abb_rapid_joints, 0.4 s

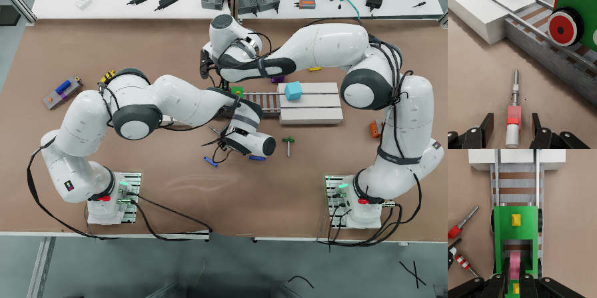R joints 35 36 22 -86 -16 118 -29, 423 31 175, -1 -3 -100, 100 1 -1, 14. L joints -56 44 -22 -102 50 106 -157, 251 43 25, 45 49 -75, 75 -67 1, 50. Camera -248 14 1157, 36 2 -93, 1 -100 -2
T_ROB_R: MoveAbsJ [35.5,35.9,22.2,-86.1,-15.8,117.8,-28.8], vmax, fine, tool0;
T_ROB_R: g_MoveTo 14.3;
T_ROB_L: MoveAbsJ [-56.4,43.9,-22.0,-102.0,50.0,106.3,-157.2], vmax, fine, tool0;
T_ROB_L: g_MoveTo 50.4;

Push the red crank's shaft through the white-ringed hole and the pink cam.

T_ROB_R: g_MoveTo 0.0;
T_ROB_L: MoveAbsJ [-56.6,43.8,-21.2,-102.5,49.4,107.8,-155.8], vmax, fine, tool0;
T_ROB_L: g_MoveTo 49.9;
